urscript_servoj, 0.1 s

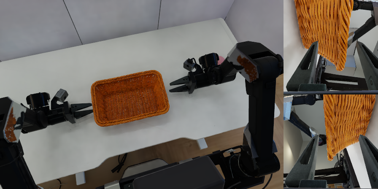R joints -2 139 -52 -18 84 23, 352 -180 75, 8 99 -10, -1 -10 -99, 60. L joints 0 140 -53 -21 -84 -26, 352 166 74, 3 -99 -10, 1 -10 99, 59. Camera 47 39 757, 41 -11 -91, -27 -96 0
servoj([-0.0307, 2.4248, -0.9030, -0.3119, 1.4667, 0.3978]) # right
rq_move(97) # right
servoj([-0.0013, 2.4366, -0.9268, -0.3616, -1.4659, -0.4471]) # left
rq_move(100) # left

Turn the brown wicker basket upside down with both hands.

servoj([0.0180, 2.4294, -0.8183, -0.5908, 1.4570, 0.5730]) # right
rq_move(98) # right
servoj([-0.0114, 2.4550, -0.9998, -0.2311, -1.4761, -0.3705]) # left
rq_move(97) # left
